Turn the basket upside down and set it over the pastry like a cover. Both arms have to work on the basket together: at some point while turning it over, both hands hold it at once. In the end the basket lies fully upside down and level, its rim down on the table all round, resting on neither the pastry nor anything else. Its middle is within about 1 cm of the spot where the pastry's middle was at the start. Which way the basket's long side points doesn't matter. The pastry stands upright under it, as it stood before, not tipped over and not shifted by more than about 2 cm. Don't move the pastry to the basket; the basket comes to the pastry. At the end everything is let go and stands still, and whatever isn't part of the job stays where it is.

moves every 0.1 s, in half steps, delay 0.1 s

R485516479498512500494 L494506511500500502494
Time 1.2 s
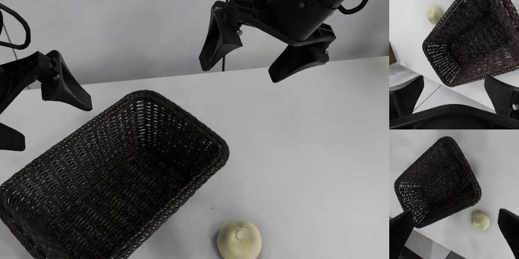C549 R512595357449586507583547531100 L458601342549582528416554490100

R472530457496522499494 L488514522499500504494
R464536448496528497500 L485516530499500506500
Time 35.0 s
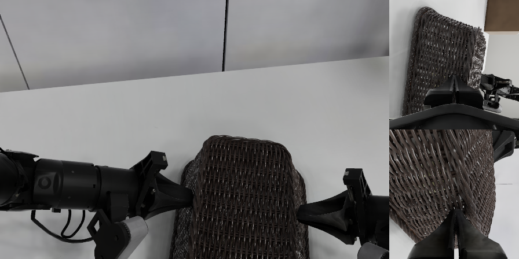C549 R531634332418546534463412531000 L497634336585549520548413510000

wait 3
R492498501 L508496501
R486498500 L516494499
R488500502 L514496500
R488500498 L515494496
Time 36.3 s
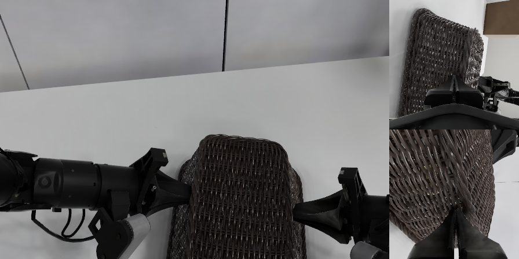C549 R530634332419546536464412532000 L497633336584549523547413510000

R492500489 L518502476500506500500
R491500491 L518502476500506500500
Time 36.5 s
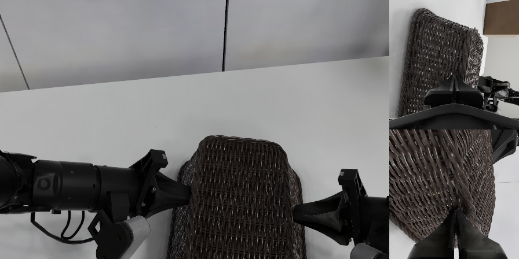C549 R530634332419546536464412532000 L497633336584549523548413510000

R491500491 L518502476498506500500
R491500491 L518504476498506502500
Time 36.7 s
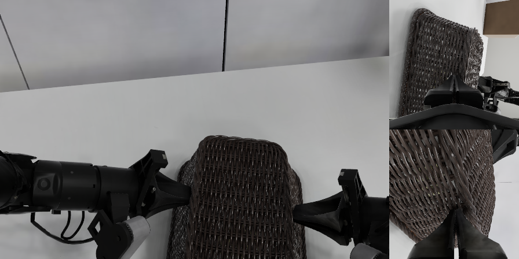C549 R530634331419546536464412532000 L497633336584549523548413510000

R493500491 L518502478498506500500
R493500491 L518502478498506500500
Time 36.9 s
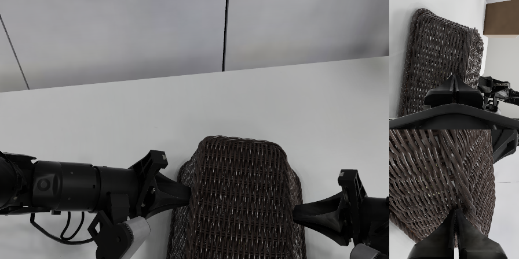C549 R530634331419546536464412532000 L497633336584549523548413510000

R493500491 L518502478498506500500
R497504495 L508506489500504500500
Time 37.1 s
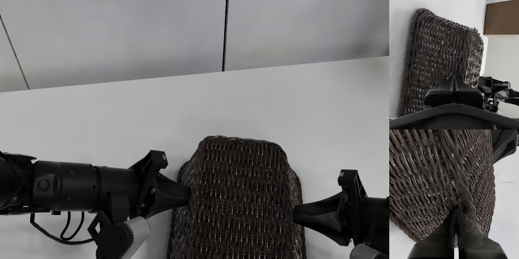C549 R529634331419546536464412531000 L497633336584549523548413510000

R502508500500500500500 L498508500500500500500
R520506499498508500500 L482506501498496500500
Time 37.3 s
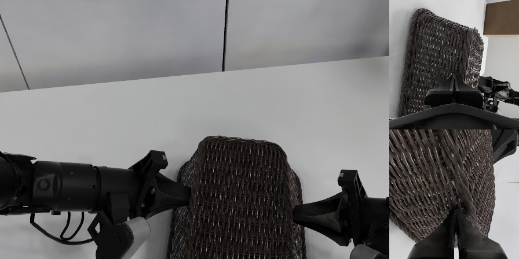C549 R529634331419546536464412531000 L497633336584549523548413510000

R539506498494518499500 L464506500496490501500
R559496497494530499514 L441498503496484501514
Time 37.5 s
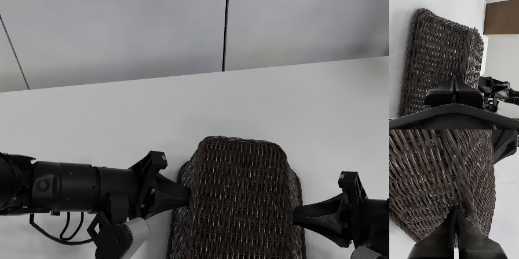C549 R531635330419546537465413534000 L496634335584549523548413511000

R573484501498538500506 L426484509500480502506
R576460504513540496540 L423454516508478499540
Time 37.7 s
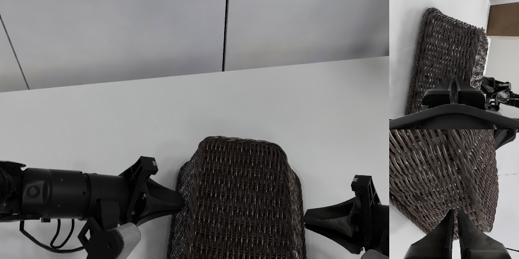C549 R537634330423547544468413538008 L490634334582551526548414515007

R574442506524540492540 L427434517512478500540
R560428516534530487540 L441422515516482499540
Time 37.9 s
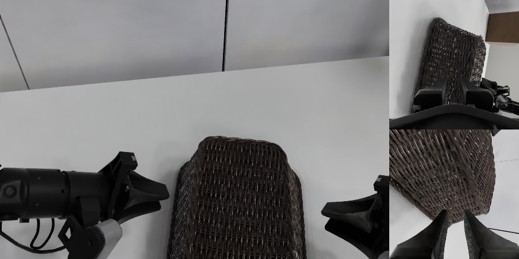C549 R542630330429546554470412537038 L485630335581550531548413515038

R551422524541524484540 L451418515518484499540
R533446521528514488528 L468444511512490498528
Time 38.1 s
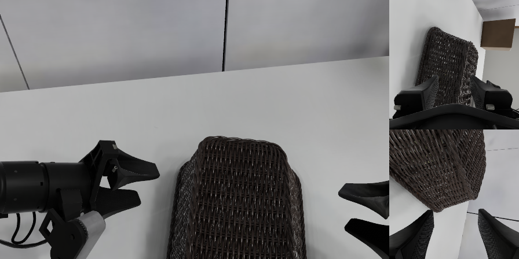C549 R546623331435543563469410529067 L481623336580548537547412512067

R520472513515508494513 L478470509506492499513
R511490508504506499500 L487490506
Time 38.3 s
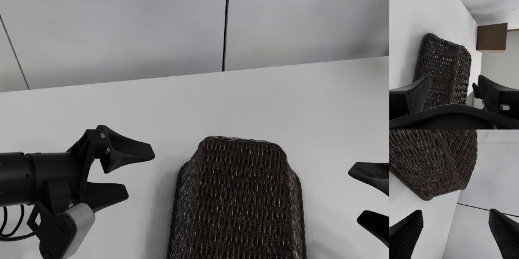C549 R548620332437541566467409525079 L480620337579546539546412510079

R509494505 L489494504
R507494505 L491496505
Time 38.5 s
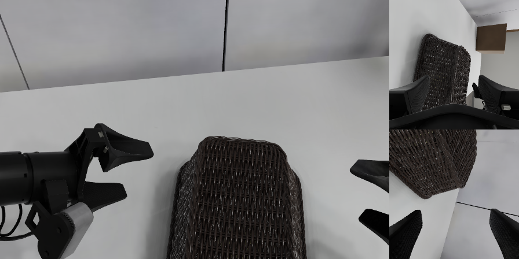C549 R548620332437540567467409524080 L480620337579547539546412511079

R507496505 L491494507
R508498503 L491496505
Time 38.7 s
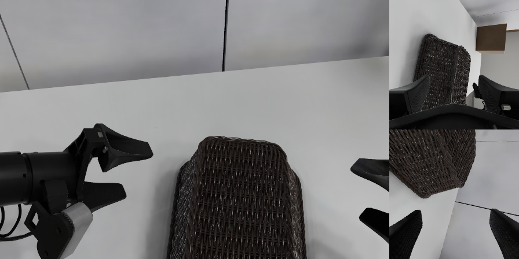C549 R548620332438540567467409524080 L479619337579546540546412511079

R506500503 L493498505
R504500503 L495500503
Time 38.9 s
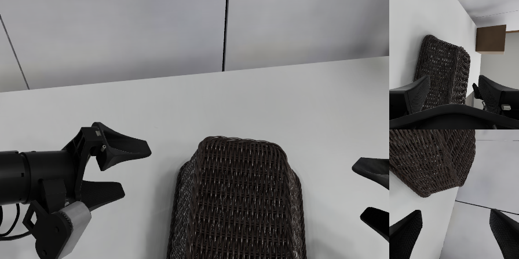C549 R548620333438540568468409525080 L479619337579546540546412511079

hold
hold
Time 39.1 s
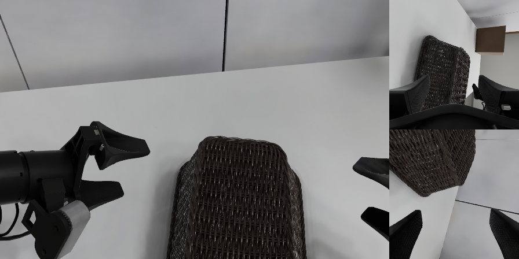C549 R548620333438540568468409525080 L479619337579546541546412511079

hold
hold
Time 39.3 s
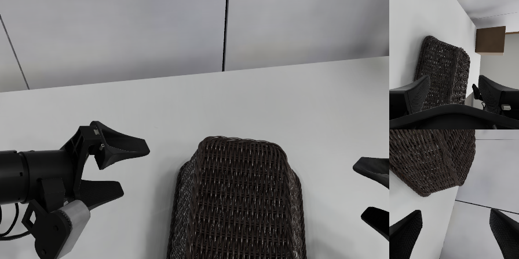C549 R549620333438540568468409525080 L478619337579546541546412511079

hold
hold
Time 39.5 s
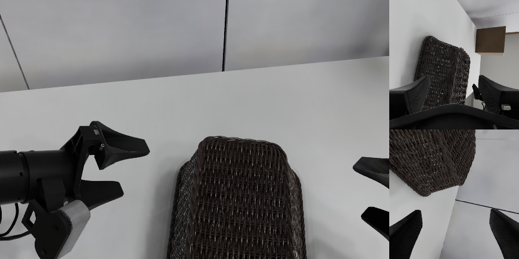C549 R549620333438540568468409525080 L478619337579546541546412511079

hold
hold
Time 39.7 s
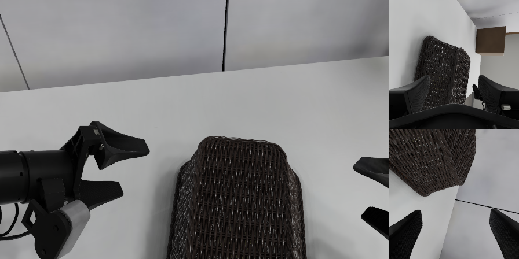C549 R549620333439540568468409525080 L478619337579546541546412511079

hold
hold
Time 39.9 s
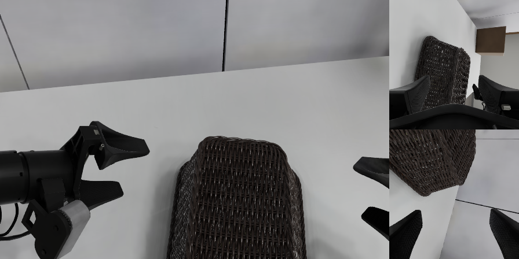C549 R549620333439540568468409525080 L478619337579546541546412511079

hold
hold
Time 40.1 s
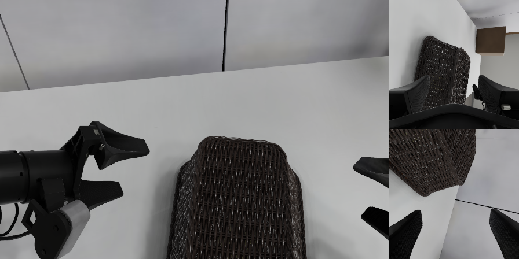C549 R549620333439540568468409525080 L478619337579546541546412511079

hold
hold
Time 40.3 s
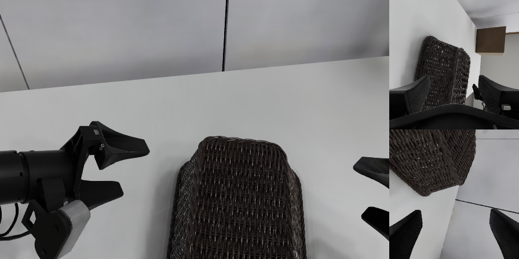C549 R549620333439540568468409525080 L478619337579546541546412511079

done
